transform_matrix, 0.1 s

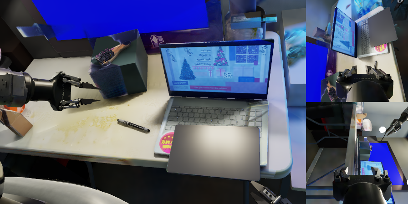R 266 -223 17, 64 77 0, 0 0 100, 70. L 382 164 248, 54 -43 -73, -79 3 -61, 27. Camera -9 -215 690, 60 35 -72, 23 -94 -27
right matrix: -0.769 0.000 0.639 0.266 0.639 0.001 0.769 -0.223 -0.001 1.000 -0.001 0.017; gripper: 0.070
left matrix: -0.285 -0.792 0.540 0.382 -0.904 0.034 -0.427 0.164 0.319 -0.610 -0.725 0.248; gripper: 0.027

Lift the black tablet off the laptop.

right matrix: -0.769 0.000 0.639 0.268 0.639 -0.002 0.769 -0.219 0.001 1.000 0.001 0.017; gripper: 0.030
left matrix: -0.285 -0.792 0.540 0.382 -0.903 0.033 -0.429 0.164 0.322 -0.610 -0.724 0.248; gripper: 0.028
